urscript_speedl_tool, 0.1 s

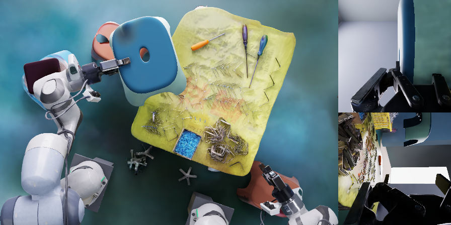R 391 1368 -219, -57 5 82, -1 -100 6, 88. L -145 1207 181, 95 0 31, 0 100 -1, 46. Camera 1592, 0 100 0, 100 0 0

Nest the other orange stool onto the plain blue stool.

speedl(in_tool([0.036, -0.099, -0.100, 0.04, -0.24, 0.03]), a=5) # right
rq_move(1) # right
speedl(in_tool([-0.106, 0.000, -0.043, 0.00, -0.46, -0.02]), a=5) # left
rq_move(238) # left
